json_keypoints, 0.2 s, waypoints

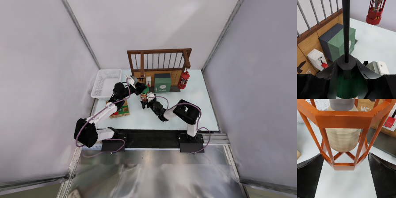R 313 59 115, 81 59 -8, 59 -81 2, 84. L 321 60 299, 57 -82 1, -82 -57 -1, 28. Camera -180 7 961, 50 2 -86, 1 -100 -2
{"right": {"points": [216.2, -11.6, 124.7, 282.1, 100.7, 113.5, 343.5, 17.0, 116.1]}, "left": {"points": [251.9, 158.8, 297.9, 301.0, 46.7, 298.9, 340.2, 74.1, 299.5]}}

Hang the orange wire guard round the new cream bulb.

{"right": {"points": [191.2, -30.4, 142.0, 256.9, 82.8, 141.6, 318.8, -1.4, 141.0]}, "left": {"points": [251.8, 158.8, 297.9, 312.3, 54.7, 299.0, 328.7, 66.1, 299.3]}}
